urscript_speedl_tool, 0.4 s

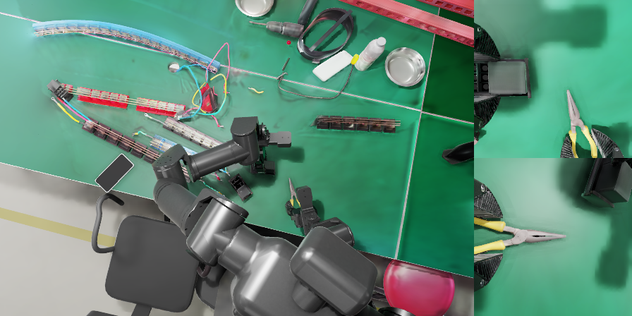R 236 1494 5, -9 93 35, 97 0 23, 43. L 106 1463 151, 22 90 -37, -8 -36 -93, 39. Camera 1512, 1 99 12, 100 -1 0

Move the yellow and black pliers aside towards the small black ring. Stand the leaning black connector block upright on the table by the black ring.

speedl(in_tool([0.099, 0.028, -0.047, 0.16, -0.01, -0.44]), a=5) # right
rq_move(255) # right
speedl(in_tool([0.103, -0.029, -0.074, 0.20, -0.02, 0.14]), a=5) # left
rq_move(255) # left
